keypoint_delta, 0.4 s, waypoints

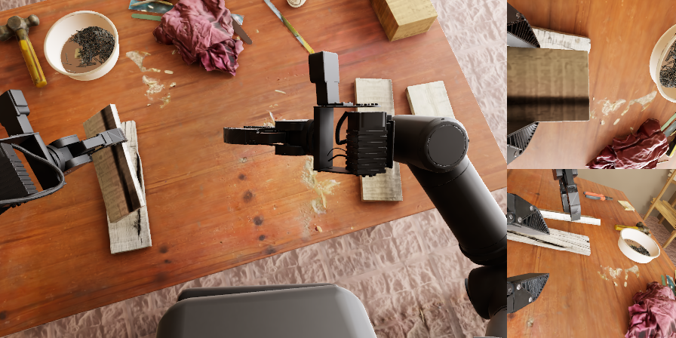R -34 679 254, -76 59 26, 65 69 32, 49. L -306 767 265, 29 83 48, 84 -45 29, 83. Camera 868, -1 96 27, 100 2 0

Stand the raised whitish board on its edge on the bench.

R440502490500496500491493496 L577495525519452512567476531
